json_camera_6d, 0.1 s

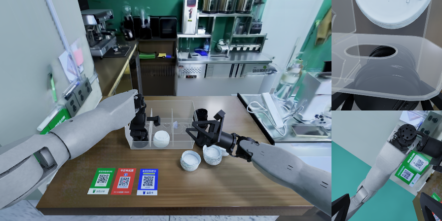R 96 63 597, -93 -36 0, -14 37 92, 89. L -130 113 820, -1 74 68, 2 68 -74, 80. Base. Camera 635, 0 -81 -58
{"right": {"position": [0.096, 0.063, 0.597], "rotation": [0.332, -0.855, 0.399, -0.143, 0.372, 0.917], "gripper": 0.089}, "left": {"position": [-0.130, 0.113, 0.820], "rotation": [1.000, -0.006, 0.015, 0.015, 0.676, -0.736], "gripper": 0.080}, "base": [0.000, 0.000, 0.000]}

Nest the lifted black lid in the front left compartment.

{"right": {"position": [0.096, 0.063, 0.597], "rotation": [0.335, -0.854, 0.398, -0.143, 0.372, 0.917], "gripper": 0.090}, "left": {"position": [-0.129, 0.114, 0.820], "rotation": [1.000, -0.009, 0.013, 0.016, 0.674, -0.738], "gripper": 0.090}, "base": [0.000, 0.000, 0.000]}
